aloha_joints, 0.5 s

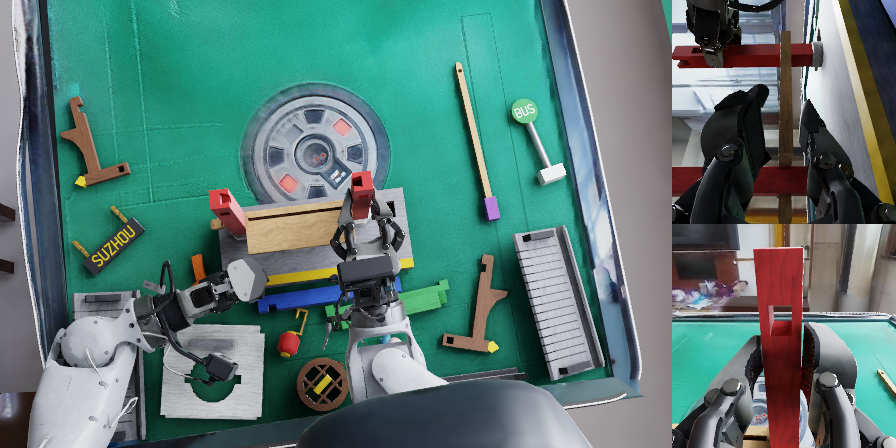R joints -94 -89 52 -88 -89 37 -30, 419 -27 195, 96 1 26, 1 -100 0, 27. L joints 80 -57 -63 -70 143 32 65, 337 130 94, 26 -97 1, 0 -1 -100, 20. Camera 216 33 1147, 17 -2 -98, -13 -99 0
[1.403, -0.990, -1.096, -1.223, 2.496, 0.565, 1.126, 0.16, -1.633, -1.560, 0.914, -1.542, -1.559, 0.644, -0.521, 0.23]

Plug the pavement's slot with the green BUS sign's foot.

[1.403, -0.990, -1.096, -1.223, 2.496, 0.565, 1.126, 0.15, -1.655, -1.552, 0.905, -1.566, -1.568, 0.655, -0.519, 0.35]
